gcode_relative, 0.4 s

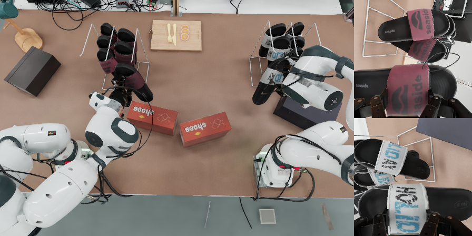R 341 -492 253, 68 7 -73, -73 12 -67, 60. L 293 218 270, 88 -14 -45, 47 21 86, 67. Camera -167 -11 1108, 33 0 -95, 1 -100 1

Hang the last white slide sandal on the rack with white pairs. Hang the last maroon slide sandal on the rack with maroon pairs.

T1 G91 G1 X15.9 Y-5.3 Z1.5 A-0.1 B-0.3 C-0.3 S20.4
T2 G91 G1 X20.6 Y4.3 Z-11.9 A2.6 B0.3 C1.1 S27.7
